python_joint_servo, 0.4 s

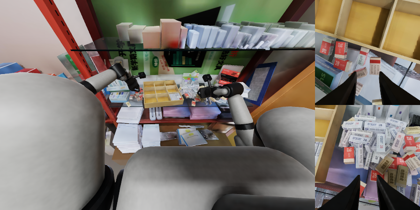R joints 0 31 10 -133 33 73 -2, 570 -247 109, 74 14 -65, 22 -98 4, 23. L joints -45 47 -37 -95 4 43 -57, 615 212 106, 31 -30 -90, -90 -41 -17, 32. Torso joints 519. Base. Camera 63 60 512, 69 0 -72, 0 -100 0
right.servo_j([-0.003, 0.533, 0.169, -2.317, 0.571, 1.282, -0.034])
right.gripper.move(0.023)
left.servo_j([-0.779, 0.817, -0.639, -1.666, 0.074, 0.747, -0.995])
left.gripper.move(0.032)
torso.move(0.519)
base.move(0.000, 0.000, 0.000)

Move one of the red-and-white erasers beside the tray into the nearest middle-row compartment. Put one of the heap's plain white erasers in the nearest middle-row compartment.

right.servo_j([-0.020, 0.560, 0.123, -2.273, 0.551, 1.237, -0.062])
right.gripper.move(0.025)
left.servo_j([-0.863, 0.678, -0.665, -1.374, -0.150, 0.445, -1.237])
